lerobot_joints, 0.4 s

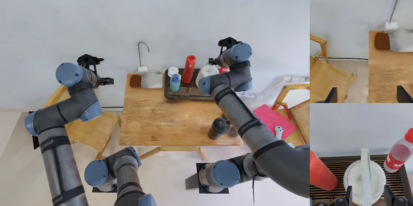R joints -75 -83 -113 -40 79 15, 583 -338 320, 57 -4 -82, -7 -100 0, 51. L joints -63 -53 -119 -69 78 21, 397 290 389, 52 3 -86, 4 -100 0, 88. Camera -85 1 1039, 49 3 -87, 1 -100 -3
{"right_j1.pos": -75.3, "right_j2.pos": -82.9, "right_j3.pos": -113.1, "right_j4.pos": -40.4, "right_j5.pos": 79.3, "right_j6.pos": 15.3, "right_grip.pos": 58, "left_j1.pos": -63.2, "left_j2.pos": -53.3, "left_j3.pos": -118.6, "left_j4.pos": -69.1, "left_j5.pos": 78.2, "left_j6.pos": 20.9, "left_grip.pos": 100}

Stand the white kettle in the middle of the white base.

{"right_j1.pos": -75.3, "right_j2.pos": -82.9, "right_j3.pos": -113.1, "right_j4.pos": -40.4, "right_j5.pos": 79.3, "right_j6.pos": 15.3, "right_grip.pos": 57, "left_j1.pos": -45.1, "left_j2.pos": -53.6, "left_j3.pos": -109.4, "left_j4.pos": -86.5, "left_j5.pos": 69.2, "left_j6.pos": 41.7, "left_grip.pos": 100}
